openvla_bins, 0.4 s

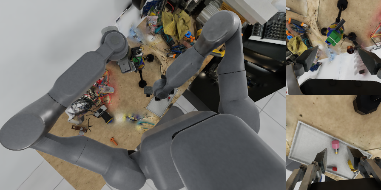R 96 -1 1039, 0 11 99, 1 -99 11, 47. L -58 -193 791, 14 -9 99, -94 31 16, 87. Camera 1094, 0 -12 -99

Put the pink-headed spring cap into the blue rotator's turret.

127 131 142 130 130 128 134 128 128 128 128 128 128 254
